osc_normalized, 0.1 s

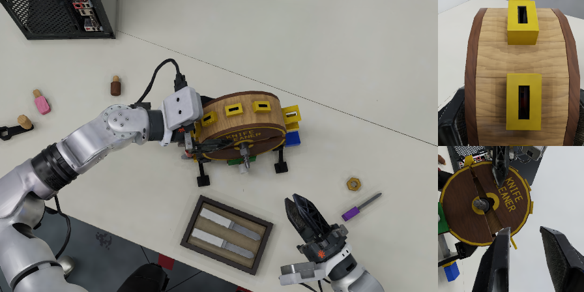R 288 -92 180, 52 84 17, 13 -27 95, 23. L 371 62 176, 49 -79 -36, -85 -53 1, 62. Camera 105 -38 942, 28 11 -95, 37 -93 0

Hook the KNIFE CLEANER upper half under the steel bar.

[0.000, 0.000, 0.000, 0.000, 0.000, 0.000, 0.41, 0.002, -0.004, -0.011, 0.034, 0.020, 0.000, 0.46]
